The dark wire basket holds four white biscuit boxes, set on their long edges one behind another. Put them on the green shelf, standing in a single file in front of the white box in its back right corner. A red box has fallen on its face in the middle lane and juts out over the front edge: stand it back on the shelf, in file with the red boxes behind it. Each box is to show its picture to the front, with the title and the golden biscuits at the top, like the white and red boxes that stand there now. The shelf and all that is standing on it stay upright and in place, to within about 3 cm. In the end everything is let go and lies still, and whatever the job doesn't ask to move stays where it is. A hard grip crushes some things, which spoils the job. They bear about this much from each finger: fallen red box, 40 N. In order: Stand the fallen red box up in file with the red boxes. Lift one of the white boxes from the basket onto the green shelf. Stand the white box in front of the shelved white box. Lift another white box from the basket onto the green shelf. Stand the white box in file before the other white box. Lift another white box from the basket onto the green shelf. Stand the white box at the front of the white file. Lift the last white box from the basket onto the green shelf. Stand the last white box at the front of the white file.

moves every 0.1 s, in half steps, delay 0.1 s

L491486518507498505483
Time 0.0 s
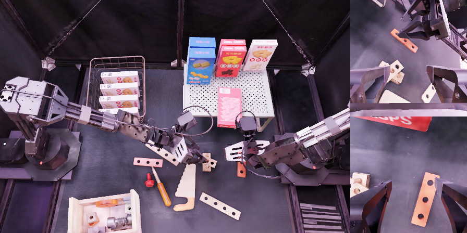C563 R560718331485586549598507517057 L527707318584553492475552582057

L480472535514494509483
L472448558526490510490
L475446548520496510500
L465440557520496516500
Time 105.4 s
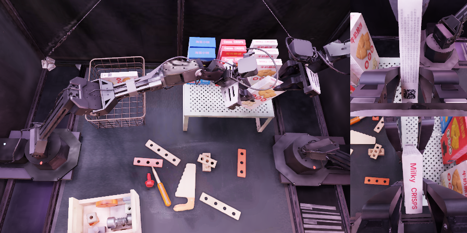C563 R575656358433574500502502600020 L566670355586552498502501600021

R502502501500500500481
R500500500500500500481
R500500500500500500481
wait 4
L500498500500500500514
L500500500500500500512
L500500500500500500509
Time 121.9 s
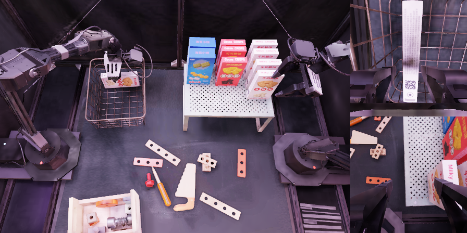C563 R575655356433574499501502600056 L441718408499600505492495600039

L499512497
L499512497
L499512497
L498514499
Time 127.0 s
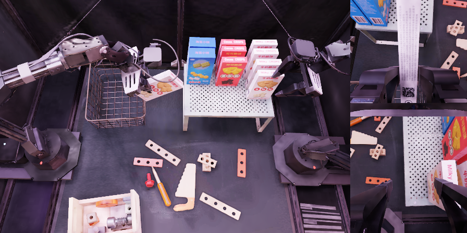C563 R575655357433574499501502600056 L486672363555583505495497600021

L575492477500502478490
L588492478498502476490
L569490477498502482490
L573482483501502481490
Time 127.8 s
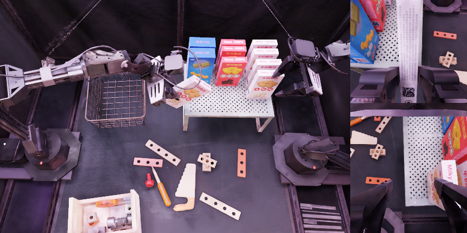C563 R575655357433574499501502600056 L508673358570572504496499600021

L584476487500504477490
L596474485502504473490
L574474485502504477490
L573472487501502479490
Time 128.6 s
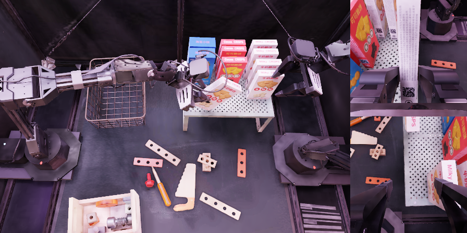C563 R575655357433574499501502600056 L534673355582557502497500600021

L580470492502502488490
L590468489502502488490
L569470488502502490490
L568470489502502490490
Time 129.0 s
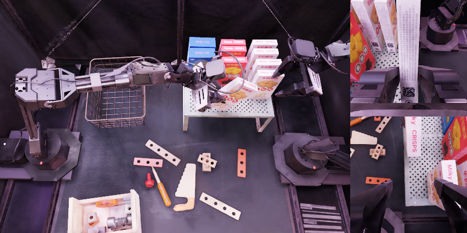C563 R575655357433574499501502600056 L546674355584555503497500600021

L569468492501502492490
L567470493503502493490
L556468493503502493490
L547462488503502493490
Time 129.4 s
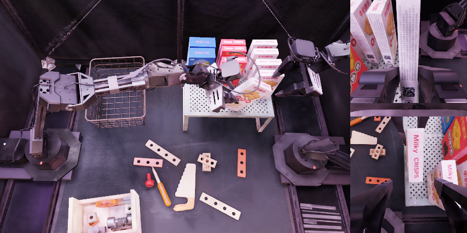C563 R575655357433574499501502600056 L557674356584554502497500600021

L538462489503502493490
L532462489503502493490
L528462489501502492490
L525462490501502492490
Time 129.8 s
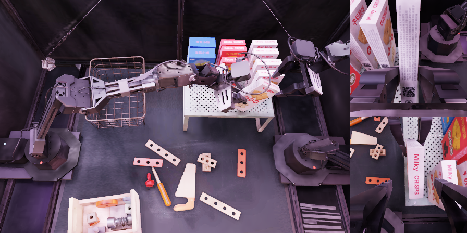C563 R575655357433574499501502600056 L561674355584555502498499600021

L523460490502500490490
L521460489501500492490
L521458489502502490490
L518460487503502493490
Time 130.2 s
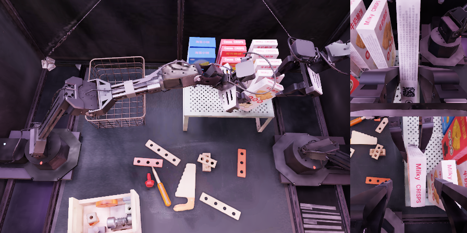C563 R575655357433574499501502600056 L565675356584555503497500600021

L511460489503502493490
L507460488501502492490
L505460487501502492490
L504458491502502490490
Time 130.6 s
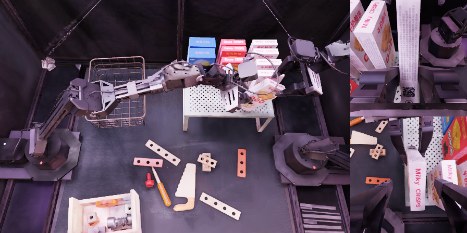C563 R575655357433574499501502600056 L566675356584555503497499600021

L504458491502502490490
L504462491501502492490
L501468492502502494490
L499474497
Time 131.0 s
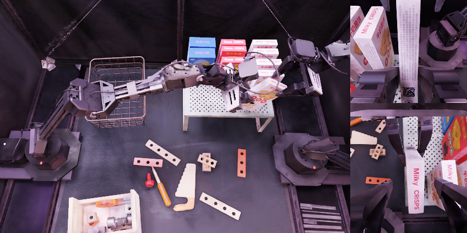C563 R575655357433574499501502600056 L567672355585553502498499600021

L498482499
L497482501
L497488501
L497492501
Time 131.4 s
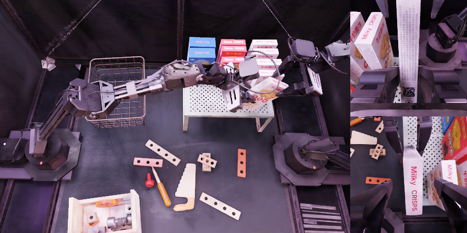C563 R575655357433574499501502600056 L567670354585552502498499600021

hold
hold
L499504502
L499504502
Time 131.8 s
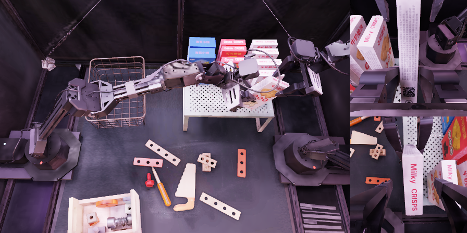C563 R575655357433574499501502600056 L567669354586551502498499600021

L500506500
L499504502
hold
L499504502
L500504500
hold
R502498501500500500477
R504496501500500500477
R506496502500500500487 L499506502
R503496503
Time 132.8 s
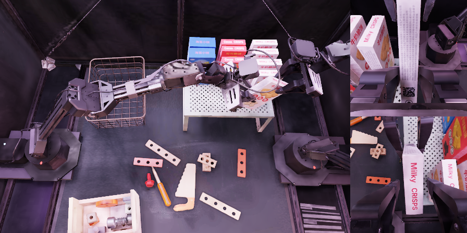C563 R576655357433574499501502600035 L566669354586552502498499600021

R499496502
R499496502
R499494502500500500465
R499494502500500500465
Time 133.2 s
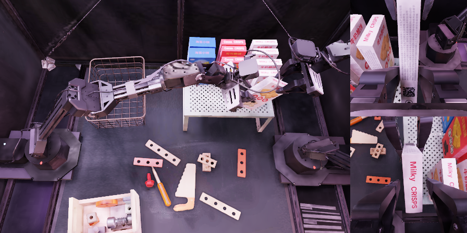C563 R576655357433574499501502600028 L566670354586552502498499600021

R499496502500500500479
R499498502500500500481
R500498500500500500481
R500498500500500500481 L500504500
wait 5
L501504498
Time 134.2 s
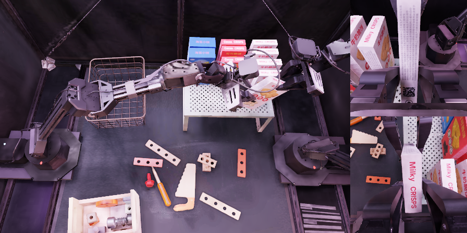C563 R576654357433574498500502600020 L566669354586551502498499600021

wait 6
L501504498
hold
L499502502500500500514
L501502503500500500512
L501502498500500500509
hold
hold
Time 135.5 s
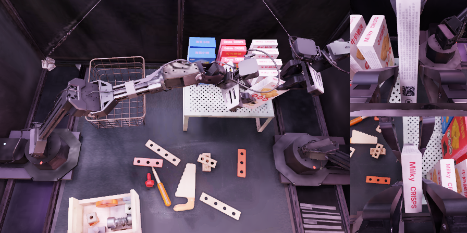C563 R576654357433574499500502600020 L566669354586551502498499600031

hold
L480488501500500500508
L461480500500500500508
L433448496501500498505
L415420493
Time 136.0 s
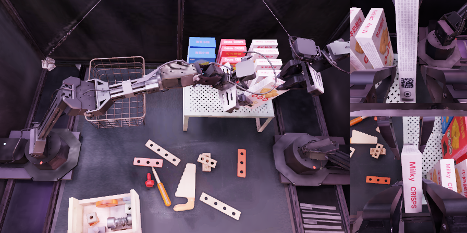C563 R576654357433574499500502600020 L561669353585553502499499600039

L412410490
L414414489
L431428491
L448444491
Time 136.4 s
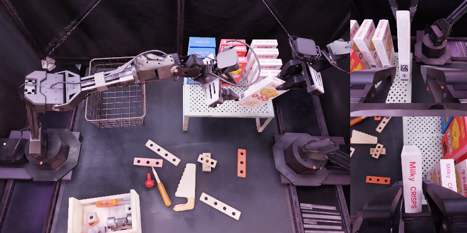C563 R576654357433574499500502600020 L547654351586551502499499600039

L470472495
L486490497
L494498500
hold
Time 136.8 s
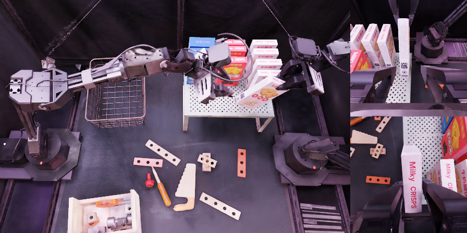C563 R576654357433574499500502600020 L544651350586551502498499600039

hold
hold
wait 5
R502508505501500485490
R503512510500500472490
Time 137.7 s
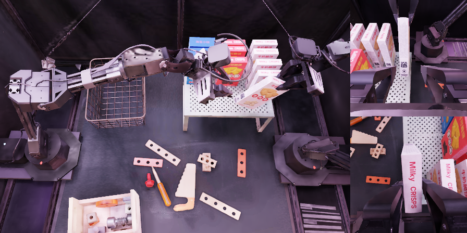C563 R576655357435576499502503600020 L544651350586551502498499600039

R501512513501498464490
R502510518504498461490
R505510521504498461490
R506508519505498463490
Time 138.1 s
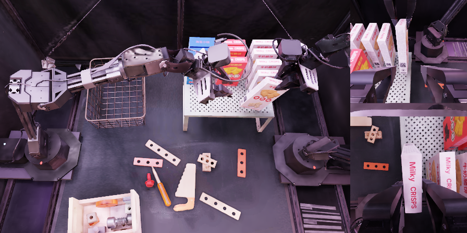C563 R577658359454589498502504600020 L543651350586552502498499600039

R505506515504498474490
R504502512505498481490
R504502512505500482490
R503502510505498482490
